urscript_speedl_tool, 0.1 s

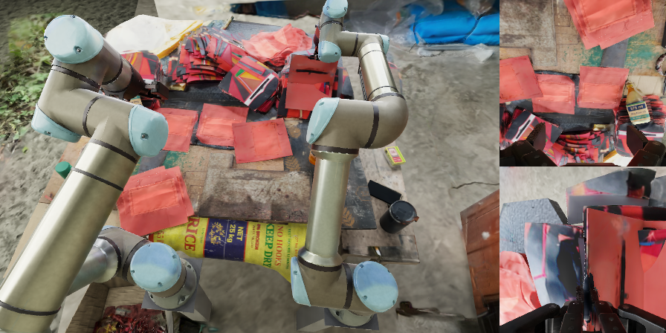R 304 722 1082, 5 88 47, -9 47 -88, 9. L -270 520 571, 3 86 51, -100 0 5, 88. Camera 955, 1 83 56, 100 -2 0

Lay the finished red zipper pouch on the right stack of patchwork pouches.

speedl(in_tool([-0.004, -0.011, 0.106, 0.18, -0.03, 0.01]), a=5) # right
rq_move(255) # right
speedl(in_tool([0.000, 0.000, 0.000, 0.00, 0.00, 0.00]), a=5) # left
rq_move(0) # left
